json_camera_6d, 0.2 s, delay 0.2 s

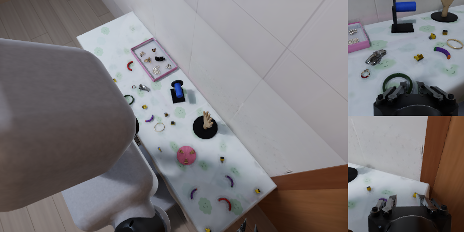R 305 430 760, 44 -41 80, 84 50 -20, 41. L -315 -86 1177, 79 13 60, 13 92 -37, 19. Camera 1105, 0 -38 -93
{"right": {"position": [0.305, 0.430, 0.760], "rotation": [0.316, -0.758, -0.571, 0.839, 0.504, -0.204], "gripper": 0.041}, "left": {"position": [-0.315, -0.086, 1.177], "rotation": [0.604, -0.365, -0.709, 0.125, 0.922, -0.367], "gripper": 0.019}}

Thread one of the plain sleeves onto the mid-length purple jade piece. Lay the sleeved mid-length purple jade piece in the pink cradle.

{"right": {"position": [0.305, 0.430, 0.760], "rotation": [0.316, -0.758, -0.571, 0.840, 0.504, -0.204], "gripper": 0.040}, "left": {"position": [-0.316, -0.092, 1.161], "rotation": [0.603, -0.364, -0.710, 0.122, 0.922, -0.368], "gripper": 0.019}}
